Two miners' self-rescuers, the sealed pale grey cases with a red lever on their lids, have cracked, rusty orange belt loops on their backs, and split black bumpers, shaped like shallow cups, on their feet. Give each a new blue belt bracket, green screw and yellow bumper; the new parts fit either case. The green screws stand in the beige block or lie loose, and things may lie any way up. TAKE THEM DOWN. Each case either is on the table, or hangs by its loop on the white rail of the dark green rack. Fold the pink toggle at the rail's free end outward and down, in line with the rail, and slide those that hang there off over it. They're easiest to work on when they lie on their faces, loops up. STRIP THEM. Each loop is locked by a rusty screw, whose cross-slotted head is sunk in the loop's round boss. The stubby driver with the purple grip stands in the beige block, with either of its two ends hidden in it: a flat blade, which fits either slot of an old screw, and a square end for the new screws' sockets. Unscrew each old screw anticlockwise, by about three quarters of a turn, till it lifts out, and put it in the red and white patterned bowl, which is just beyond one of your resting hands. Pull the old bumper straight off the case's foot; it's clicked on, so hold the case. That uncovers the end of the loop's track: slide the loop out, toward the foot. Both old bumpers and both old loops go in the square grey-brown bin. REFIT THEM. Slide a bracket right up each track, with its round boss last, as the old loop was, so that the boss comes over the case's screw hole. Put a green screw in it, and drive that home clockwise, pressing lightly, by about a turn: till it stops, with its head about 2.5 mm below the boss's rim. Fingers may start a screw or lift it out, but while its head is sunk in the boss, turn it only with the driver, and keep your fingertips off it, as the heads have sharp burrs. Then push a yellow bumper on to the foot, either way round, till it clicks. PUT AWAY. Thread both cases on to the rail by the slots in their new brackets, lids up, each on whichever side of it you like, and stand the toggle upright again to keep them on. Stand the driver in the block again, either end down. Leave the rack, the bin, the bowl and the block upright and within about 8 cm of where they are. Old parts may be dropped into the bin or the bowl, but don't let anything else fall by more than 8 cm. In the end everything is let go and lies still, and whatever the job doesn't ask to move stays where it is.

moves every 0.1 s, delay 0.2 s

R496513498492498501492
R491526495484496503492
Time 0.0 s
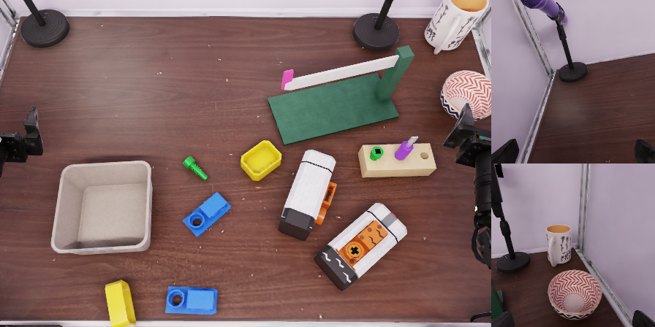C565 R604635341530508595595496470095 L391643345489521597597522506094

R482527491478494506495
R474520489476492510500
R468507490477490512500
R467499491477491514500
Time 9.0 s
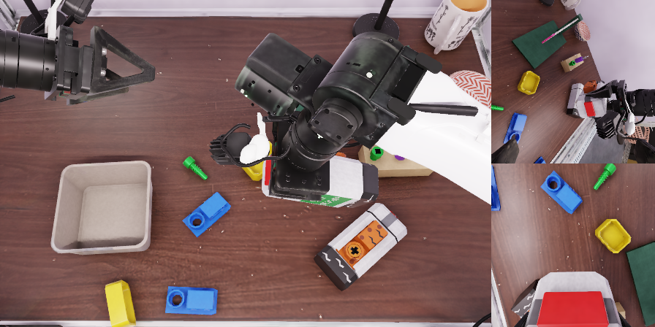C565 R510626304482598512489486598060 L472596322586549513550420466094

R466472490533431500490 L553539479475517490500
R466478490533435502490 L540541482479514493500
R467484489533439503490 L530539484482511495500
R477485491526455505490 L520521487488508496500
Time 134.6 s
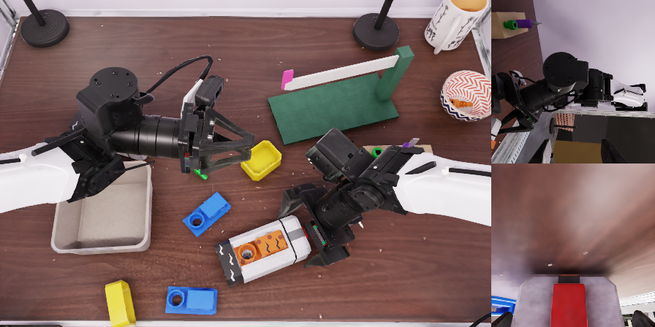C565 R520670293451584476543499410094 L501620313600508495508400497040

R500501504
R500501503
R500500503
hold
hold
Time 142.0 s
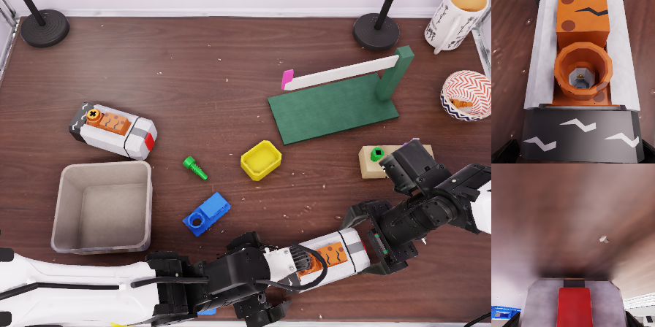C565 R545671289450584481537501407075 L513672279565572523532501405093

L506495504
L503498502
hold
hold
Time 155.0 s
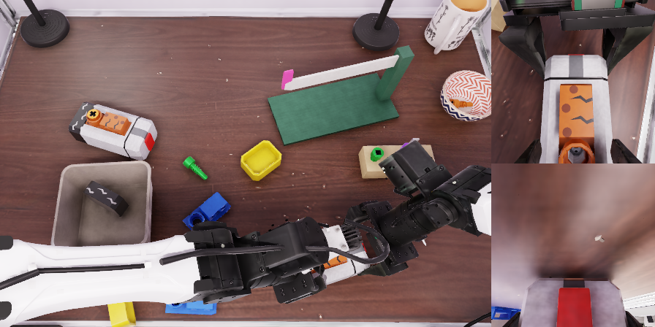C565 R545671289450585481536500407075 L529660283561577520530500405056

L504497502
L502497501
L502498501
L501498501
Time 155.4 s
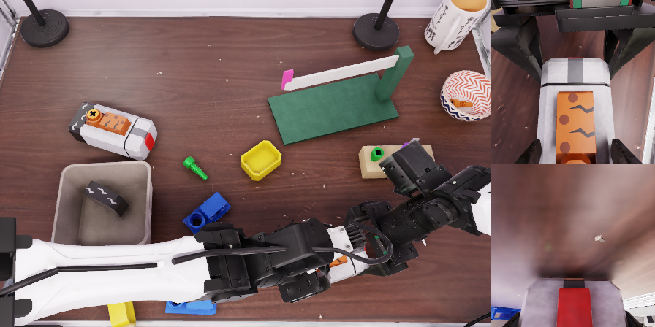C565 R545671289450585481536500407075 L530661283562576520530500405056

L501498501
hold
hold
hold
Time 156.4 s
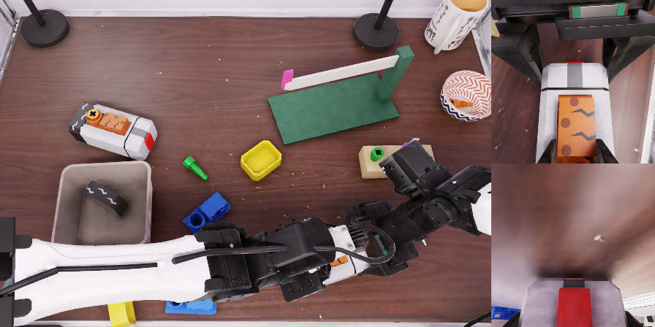C565 R545671289450585481536500407075 L531660283563575520530500405029

L498502501500499501472
L498501501
L498501501
L498502501
L498501500
L498502500
L499502500
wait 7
L497500499
L496500499500500500490
L489500497
L482500494
L475500492
L468500490
L466500489
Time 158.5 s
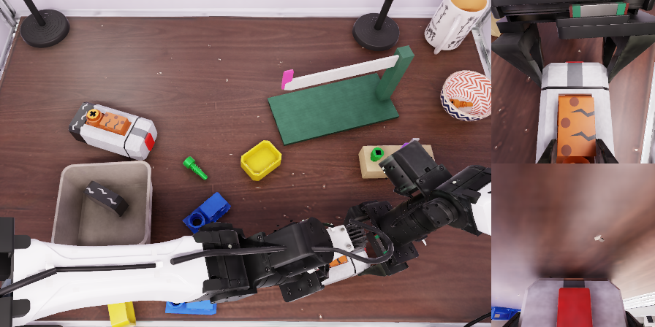C565 R545671289450585481536500407075 L529660283564575520530500405029

L467501488
L469501489
L472501489
L474501490
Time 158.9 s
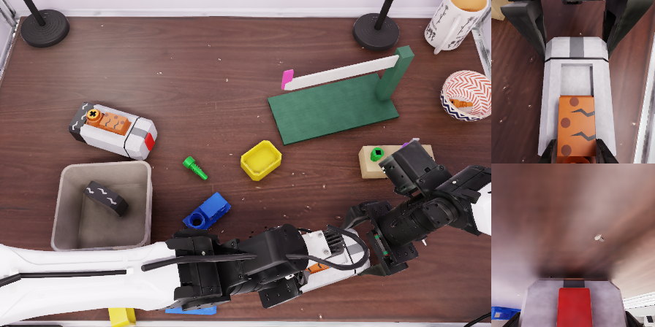C565 R545671289450585481536500407075 L521660280563575520530499405029

L475501490
L475501490
L475501490
L475501491
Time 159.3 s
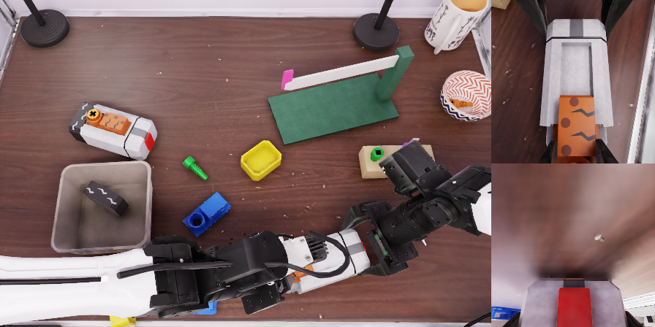C565 R545671289450585481536500407075 L515660278563575520531500405029

L475501491
L477501491
L479501491
L482501493
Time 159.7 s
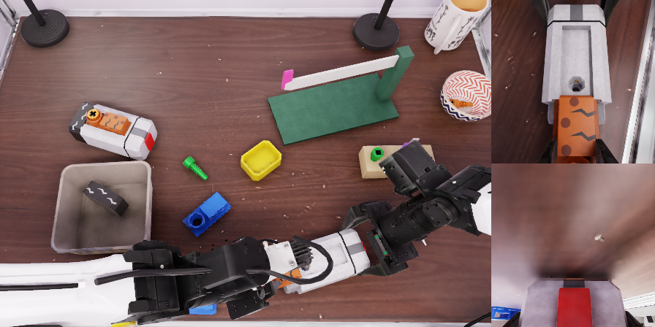C565 R545671289450585481536500407075 L509660277563575520531500405029

L485502493500501501490
L488502495
L490502495
L490501495
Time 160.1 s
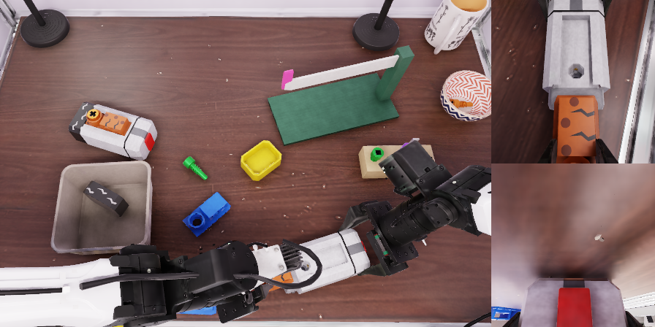C565 R545671289450585481536500407075 L507660276563575520530500405029

L490502495
L490501495
L490501495
L491502496
L495501498
L498501499
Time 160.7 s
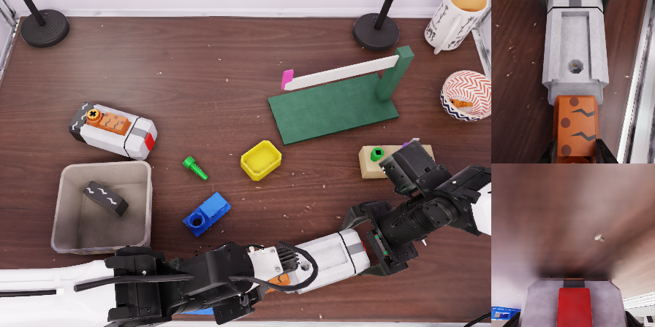C565 R545671289450585481536500407075 L505660275563575520530500405029

hold
hold
L495499499499500502490
L490497498499500505490
L480488499500500508490
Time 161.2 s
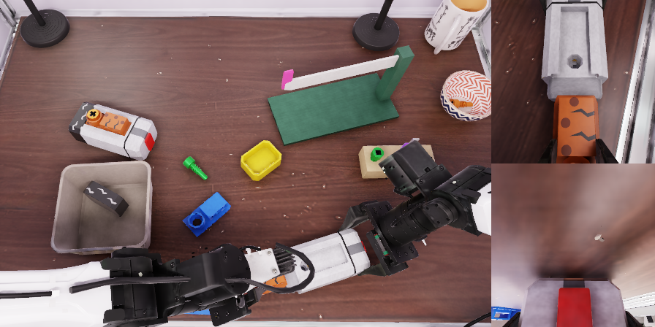C565 R545671289450585481536500407075 L505660275562576519530500405029

L474477502501499508490
L459468510503497511490
L446465519505496515490
L430468528505495521490
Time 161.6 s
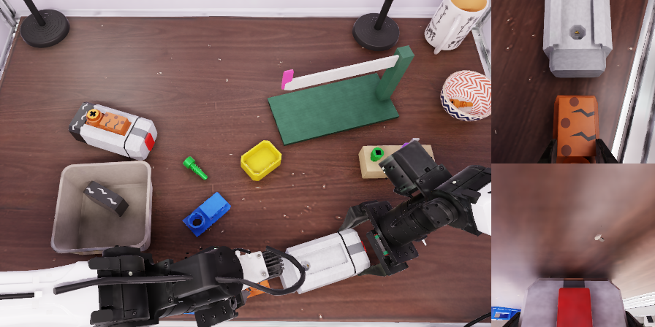C565 R545671289450585481536500407075 L495659273553583518530502405029

L420473534505494525490
L416475535503495526490
L415476533501496527490
L419476534498497524490
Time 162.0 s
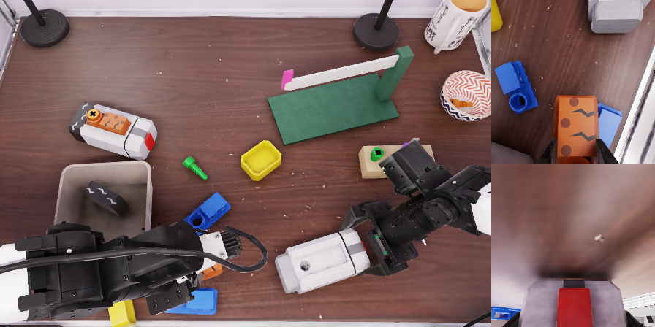C565 R545671289450585481536500407075 L473651281533591524535511407029

L424475535497497522490
L438482535498497516490
L452488533499498512490
L473503526501499506490
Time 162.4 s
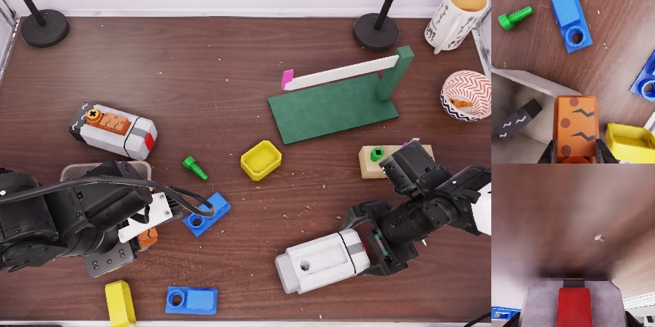C565 R545671289450585481536500407075 L449645292511597522541516410029

L490513522503500501490
L499522515503501499490
L501529511502500499490
L501523509501499500490
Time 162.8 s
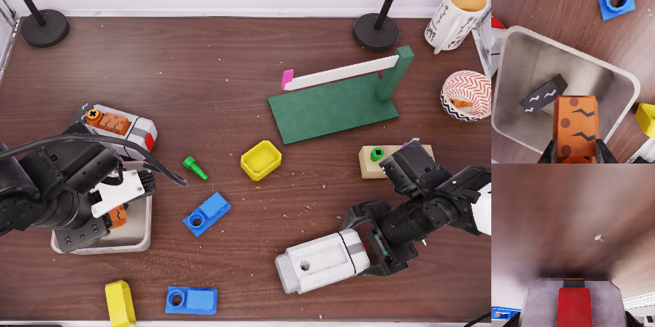C565 R545671289450585481536500407075 L441648296504598521542517411029

L501517509501499500490
L502510510
L501506509
L502503510
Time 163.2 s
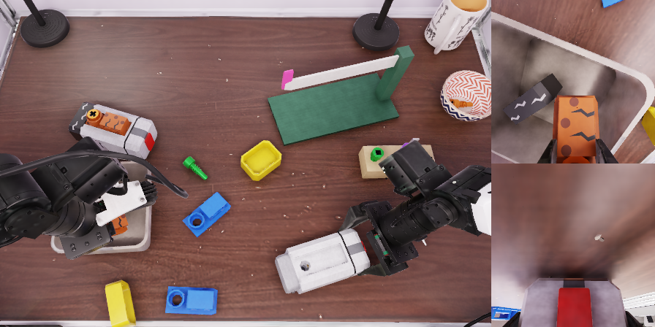C565 R545671289450585481536500407075 L439654295503598520542517411029

L502503509
L502503509
L502503509
L502503507
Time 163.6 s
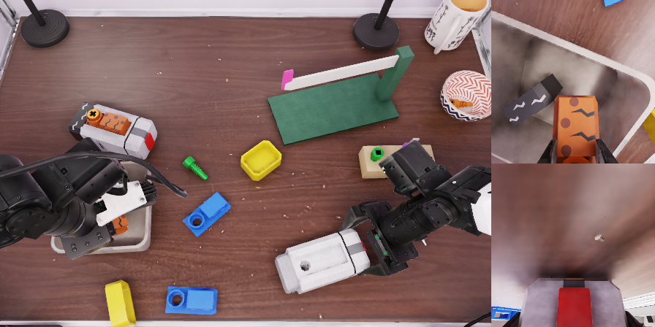C565 R545671289450585481536500407075 L439654296504598521542517411029

L502501505
L502499503
L501499502
hold
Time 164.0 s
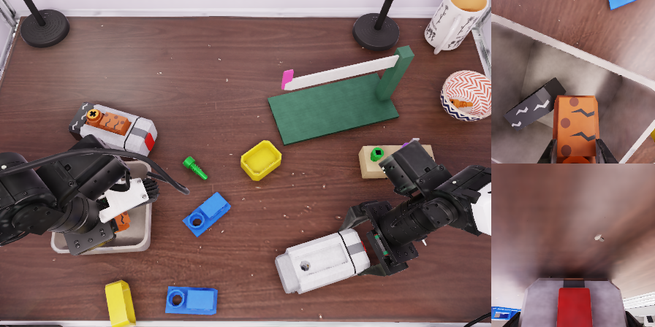C565 R545671289450585481536500407075 L440655297503598521542518411029

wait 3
L500498500500500500522
L500498500500500500522
L500499500500500500521
hold
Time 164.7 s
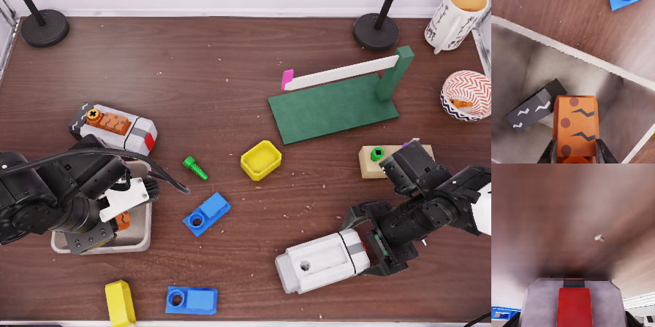C565 R545671289450585481536500407075 L440655298503598521542518411049

hold
hold
hold
hold
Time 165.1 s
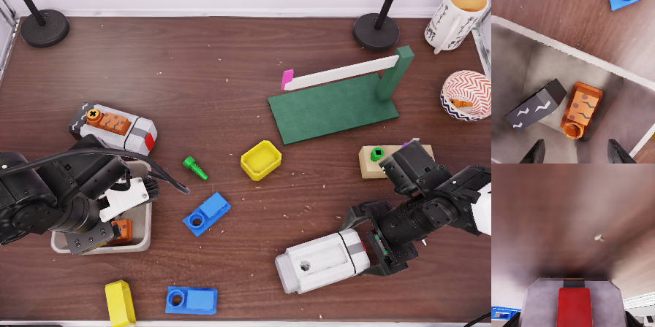C565 R545671289450585481536500407075 L440655298503598521542518411050

hold
L498498498499500501500
L496497496498500502500
L493488493497500503500
L491480491496500504500
L493467493496498502500
L495459494497497501500
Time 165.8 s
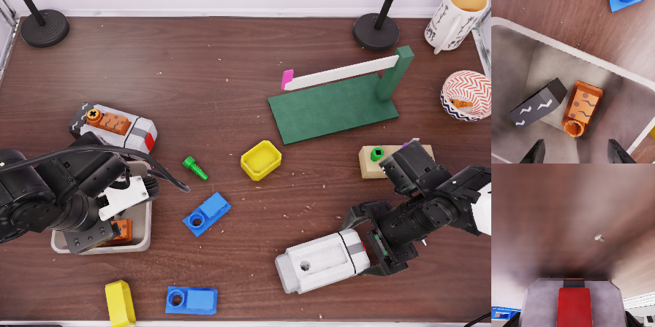C565 R545671289450585481536500407075 L440652297503598521542518411050

L514455499500492493500
L532456502502487487500
L559468508504482478500
L583481512504480471500
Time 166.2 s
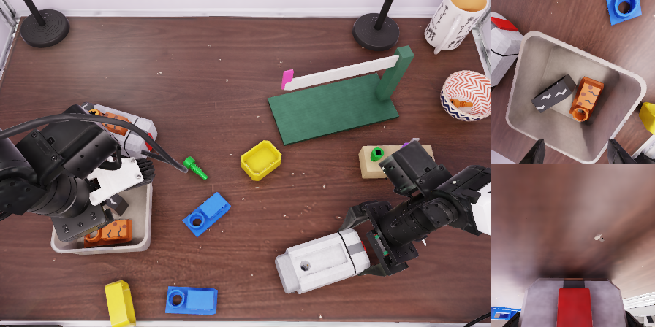C565 R545671289450585481536500407075 L443637300506597524547519414050

L585517512502483470500
L582541513501485470500
L564558508499487476500
L551565502497490481500
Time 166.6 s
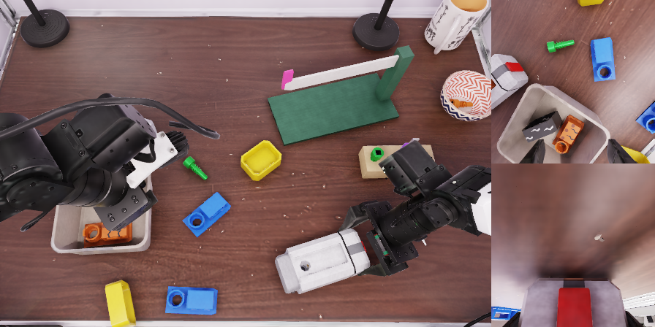C565 R545671289450585481536500407075 L464638304523592531562511422050

L535553497497493488500
L521540493497496493500
L514520493498498495500
L510510494498499495500
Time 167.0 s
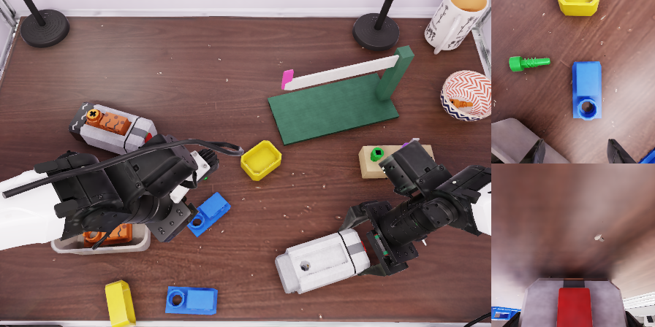C565 R545671289450585481536500407075 L472657304527592529568504426050

L507506494498499496500
L506506493498499497500
L504507492498499497500
L504507492498500498500
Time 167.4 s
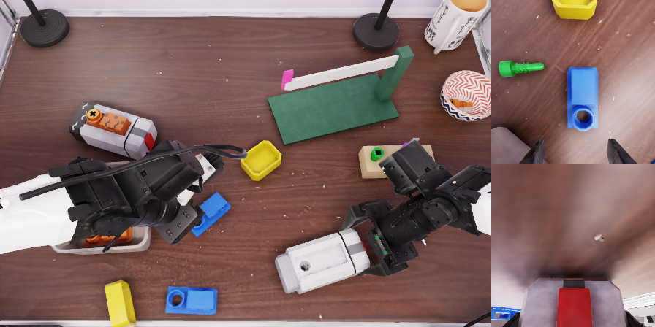C565 R545671289450585481536500407075 L474658304529591530568503427050

L503506493
L503503495
L502501498
L500502499
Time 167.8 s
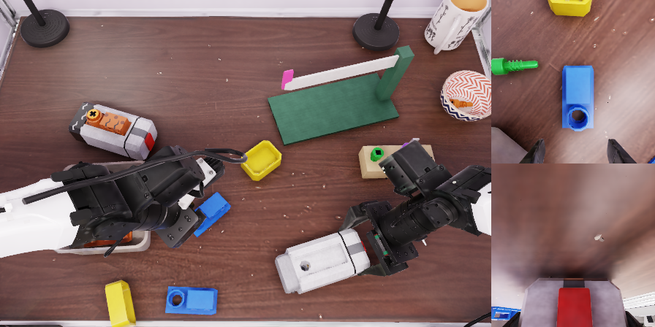C565 R545671289450585481536500407075 L475659303530591529568500427050

L499502499
hold
hold
hold
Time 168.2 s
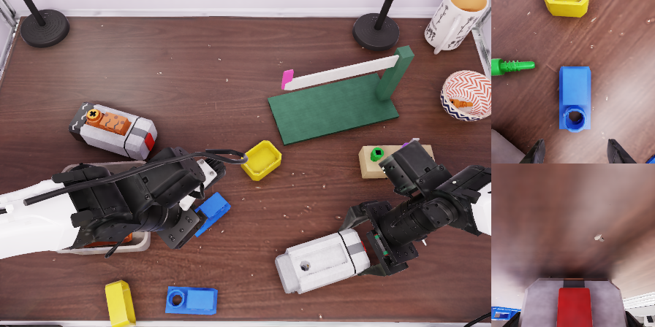C565 R545671289450585481536500407075 L475660302531591529568500427050

hold
L502502503500500499500
L504503506501499498500
L507510509
L510515512502499497500
L510521513
L510525514
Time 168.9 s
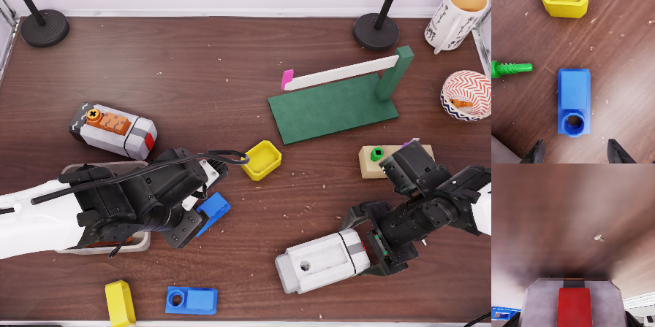C565 R545671289450585481536500407075 L477663303531591529568499427050

L508522513501500498500
L507519512501500499500
L504511510
L501507509501499500500
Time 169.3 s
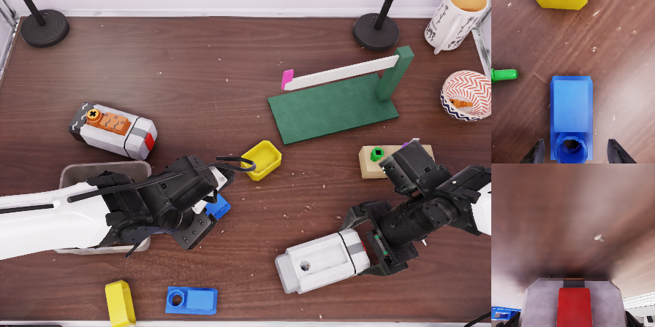C565 R545671289450585481536500407075 L479672305531591528568499427050

L500501508
L499500507
L499498507
L499497507
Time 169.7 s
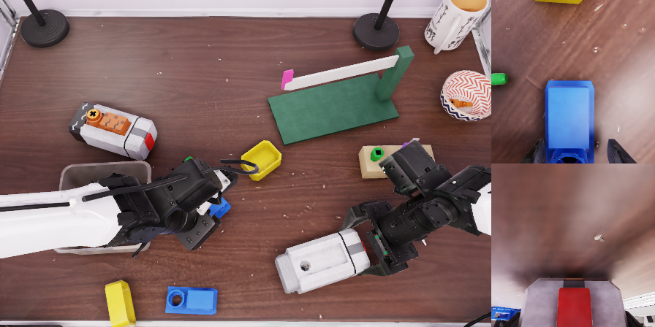C565 R545671289450585481536500407075 L479674305530591527568499427050

L499497507
L499497507
L499497506
L500497505
L501497503
L501497502
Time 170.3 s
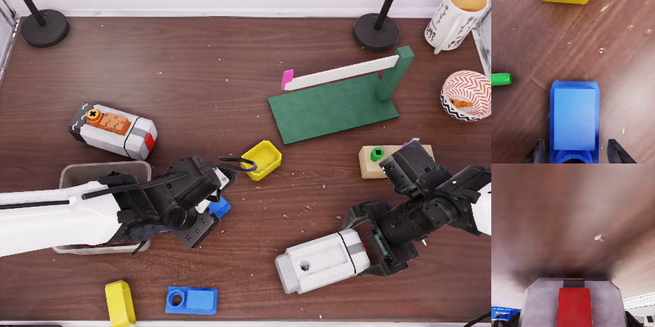C565 R545671289450585481536500407075 L479674306530591528569499428050

L502497502
L502497502
L502497502
L502497502
